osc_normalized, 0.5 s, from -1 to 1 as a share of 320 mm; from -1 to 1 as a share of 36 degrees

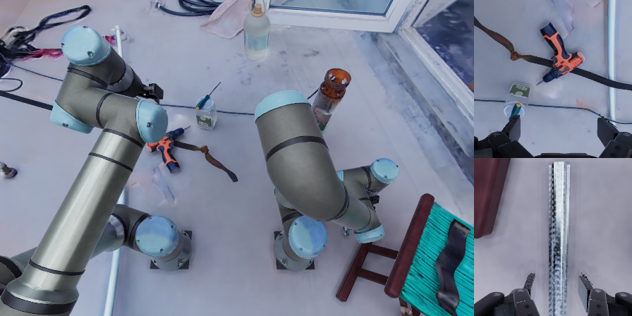R 185 -490 35, 7 -12 -99, 33 94 -9, 52. L 373 287 408, 45 1 -89, 1 100 1, 87. Camera -186 2 964, 53 -2 -85, 0 -100 2

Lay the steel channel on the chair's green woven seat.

[-0.001, -0.001, -0.039, 0.007, 0.000, 0.013, 0.78, 0.000, 0.000, 0.000, 0.000, 0.000, 0.000, -1.00]
